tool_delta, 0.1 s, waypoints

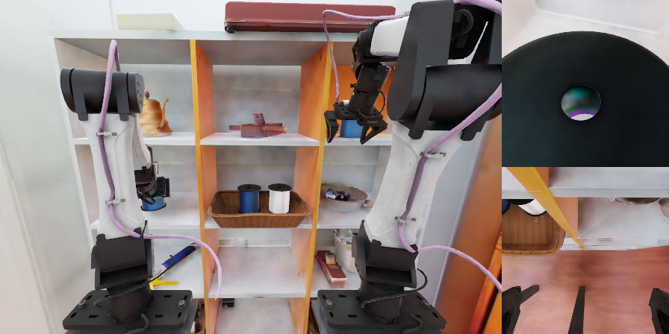R 269 62 580, -3 88 47, 100 3 1, 90. L -356 275 699, -27 55 79, 95 1 32, 76. Camera 676, 0 24 97, 100 -1 0

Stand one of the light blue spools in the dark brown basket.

L473509476505494497460
